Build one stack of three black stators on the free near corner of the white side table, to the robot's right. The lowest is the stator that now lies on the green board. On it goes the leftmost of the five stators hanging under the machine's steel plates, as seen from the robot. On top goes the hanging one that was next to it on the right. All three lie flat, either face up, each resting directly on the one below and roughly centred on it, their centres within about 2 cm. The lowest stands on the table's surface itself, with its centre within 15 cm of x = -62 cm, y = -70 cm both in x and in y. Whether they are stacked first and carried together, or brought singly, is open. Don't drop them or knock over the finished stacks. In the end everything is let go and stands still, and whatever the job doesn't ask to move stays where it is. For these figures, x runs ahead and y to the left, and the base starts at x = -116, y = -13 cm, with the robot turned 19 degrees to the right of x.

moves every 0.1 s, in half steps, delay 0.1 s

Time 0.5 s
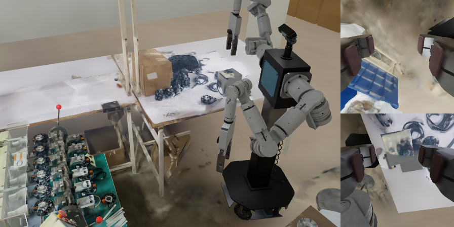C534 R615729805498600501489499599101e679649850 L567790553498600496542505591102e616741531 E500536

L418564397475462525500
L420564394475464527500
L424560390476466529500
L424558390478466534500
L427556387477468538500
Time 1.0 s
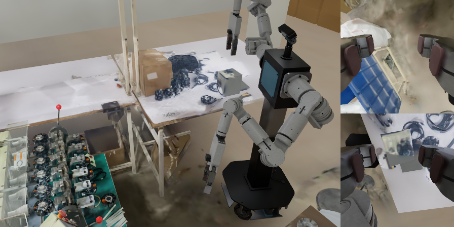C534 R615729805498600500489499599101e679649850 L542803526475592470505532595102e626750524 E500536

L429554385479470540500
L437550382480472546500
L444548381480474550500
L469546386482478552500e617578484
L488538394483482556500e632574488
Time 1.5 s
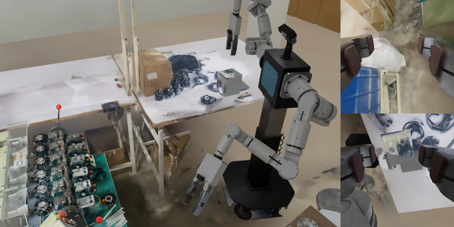C534 R615729805498600500489499599101e679649850 L521810497448566445463540584102e646766519 E500536

L521526408487490557500
L544518419489496557500
L572494436493504558500
L594480453497512556500
L596468473499516544500
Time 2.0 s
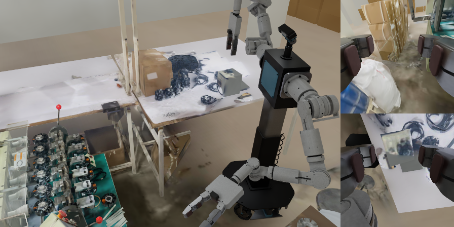C534 R615729805498600500489499599101e679649850 L527805476424521439440515579102e686777515 E500536

L590464490498518534500e641466502
L565474496499514522500e590470503
L545492495501508512500
L520502501501504504500
L508512499
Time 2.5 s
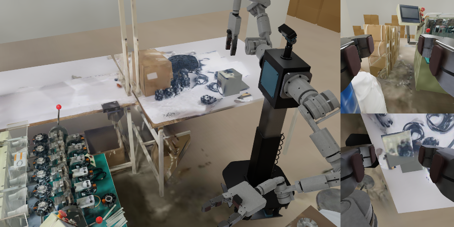C534 R614729805498600500488499599101e678649850 L545795473415499447447500585102e716771516 E500536

L502514498
L502514498
L502514498
L502512498
L500508500
L500506500
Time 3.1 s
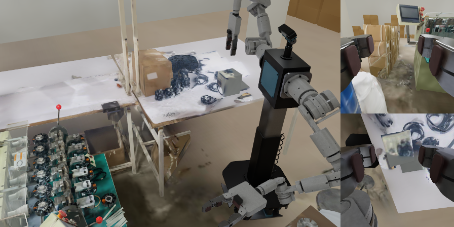C534 R615729805498600500488499599101e678649850 L545796473415499447447500585102e716771515 E500536

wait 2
B504502495
B508505491
B512507487
B516509485
B517510483
B518511482
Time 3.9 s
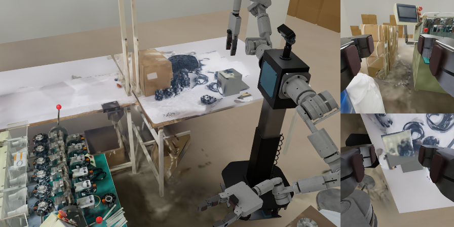C534 R615729805498600501490499600101e679649848 L539796474414499449449500586102e710771513 E500536

B518511482
B517511482
B517511482
B517510482
B517510482
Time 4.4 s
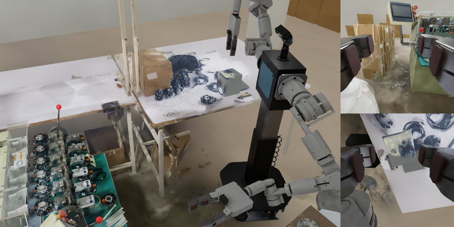C534 R614729803498600501494499600101e680649844 L526796476412499452452500588102e699771508 E500536

B517510482
B517510482
B518511482
B518511482
B518511482
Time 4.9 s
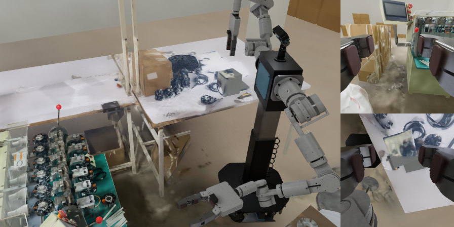C534 R614729802498600501498499600101e681649841 L514796478410499456456500590102e687771504 E500536

B517511482
B517511482
B517511482
B517510482
B517510482
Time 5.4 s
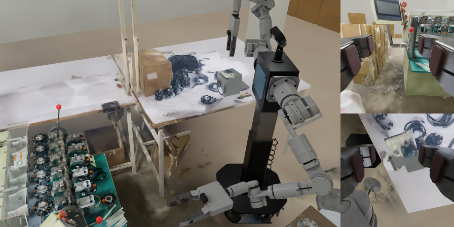C534 R613729800498600501502499600101e682649836 L501796481409499459459500591102e676771500 E500536

B517510482
B517511482
B517511481
B518511481
B518511482
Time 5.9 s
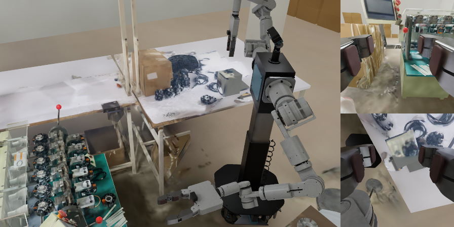C534 R613729799498600501505499600101e683649833 L488796484407499463463500593102e664771496 E500536

B517511482
B517511482
B517511482
B517510482
B517510482
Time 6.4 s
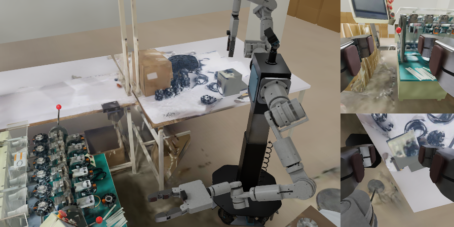C534 R612729798498600501509499600101e684649828 L476796488406499466466500594102e651771493 E500536

B517510482
B517511482
B517511481
B517511481
B517511482
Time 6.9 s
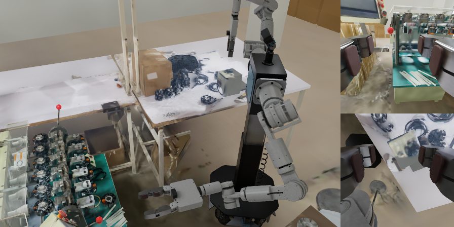C534 R612729797498600501513499599101e684649825 L463796492405499470470500595102e639771491 E500536

B517511482
B517511482
B517511482
B517511482
B517511482
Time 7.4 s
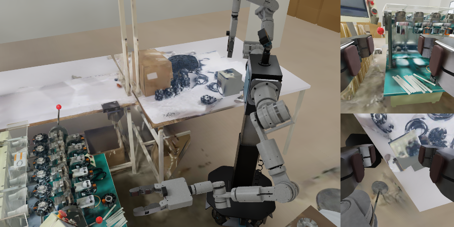C534 R611729795498600501517499599101e685649820 L451796496404499474474500596102e627771489 E500536

B517511482
B517511482
B517510481
B517510481
B517510482
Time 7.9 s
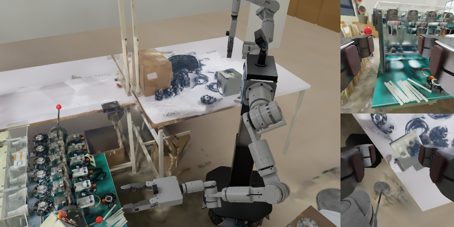C534 R610729794498600501520499598101e685649816 L439796501403499477477500597102e614771487 E500536

B517511482
B517511482
B517511482
B517511481
B512509486
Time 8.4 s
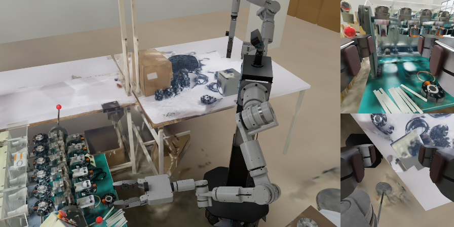C534 R610729793498600501524499597101e685649813 L428796507402499481481500598102e603771486 E500536

B508506490
B504504494
hold
hold
hold
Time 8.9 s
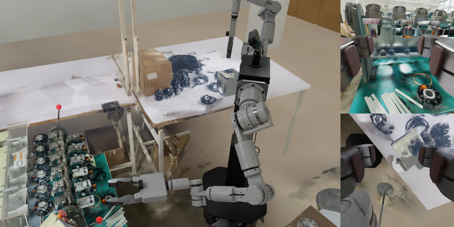C534 R610729792498600501526499596101e686649810 L421796511401499483483500599102e595771486 E501536

hold
hold
E601500
E601500
E558500
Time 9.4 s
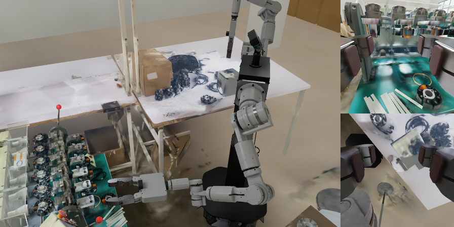C534 R610729792498600501527499596101e686649810 L421796511401499483483500599102e595771486 E510536

E513500
hold
hold
L486496503
L469492505498502500500
L455488508
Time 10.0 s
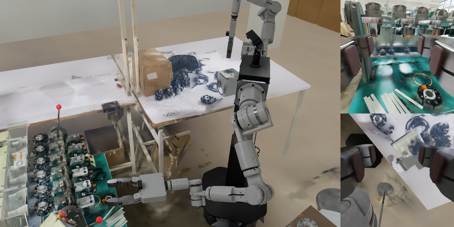C534 R610729792498600501526499596101e686649810 L420796511401500483483500599102e594771486 E520536

L449486509
L447484511498502502500
L445482511
L455486506
L465488505498502500500
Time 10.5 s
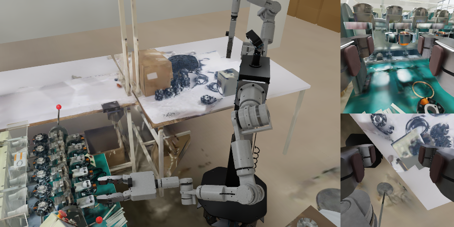C534 R610729792498600501526499597101e685649810 L407792513401499485485501599102e584772487 E520536

L482494504
L496496502
hold
hold
hold
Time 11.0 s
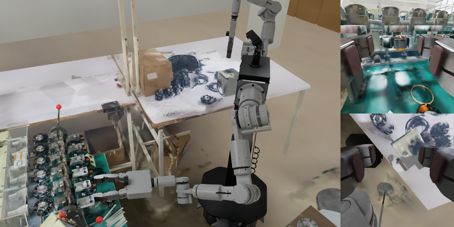C534 R611729792498600501527499596101e686649810 L403791514401499486486502599102e580772488 E520536

L488500497
L478500496
L476498496
L478498498
L484498499500500500491
L488498499500500500491
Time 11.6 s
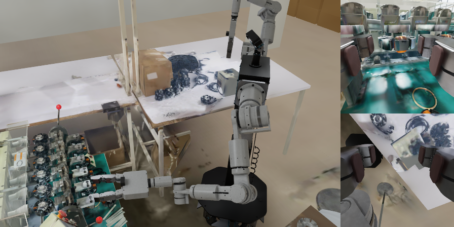C534 R610729792498600501527499596101e686649810 L398791514401499486486503599095e577772489 E520536

L492500499500500500496
L494498499502500500490
L492500499500500500494
L492500499500500500491
L492498499500500500485
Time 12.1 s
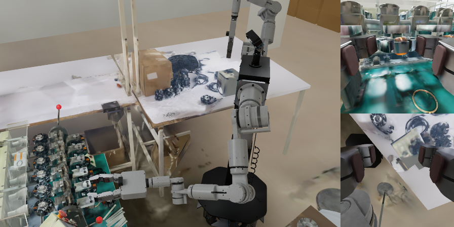C534 R610729792498600501527499596101e686649810 L396791513401499486486503599074e575772489 E520536

L494500499500500500492
L498500500500500500495
L500500502500500500495
L500502500500500500495
L500500500500500500505
L500506500
L500514500
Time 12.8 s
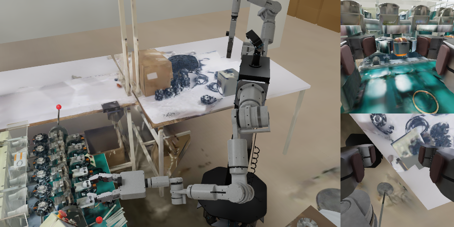C534 R610729792498600501527499596101e686649810 L395791513401499486486503599069e574772490 E520536

L500518500
L500518500
L500516498
L500520498
L500518500
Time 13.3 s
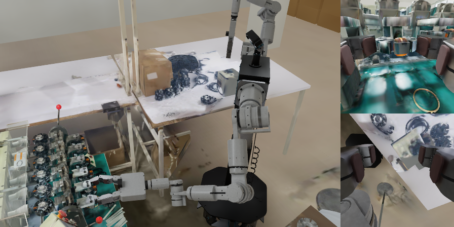C534 R610729792498600501526499596101e685649810 L395795513401499486486503599069e574773490 E520536

L500516500
L498516500
L498516500
L500524500
L500534500
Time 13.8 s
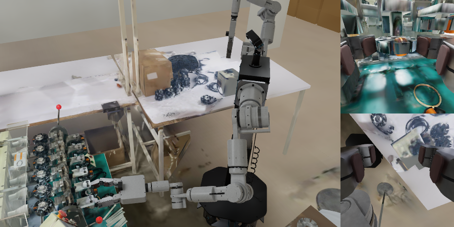C534 R610729792498600501526499596101e686649810 L395800513401500486486503599069e573775492 E520536

L507552511
L514566523
L532570549
L546564570
L551564579e513538539
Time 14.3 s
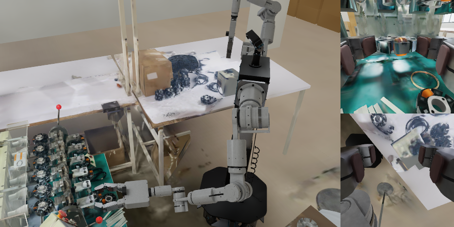C534 R610729792498600501526499596101e686649810 L400815519401499486486503599069e574781498 E520536

L551562579e508536541
L546552570
L539544562
L526532543
L518522528
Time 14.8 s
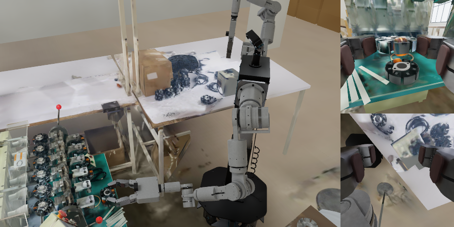C534 R610729792498600501526499596101e686649810 L411829538401500486486503599068e577790508 E520536

L509510513
L504502504
hold
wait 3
L494514499
L490530501
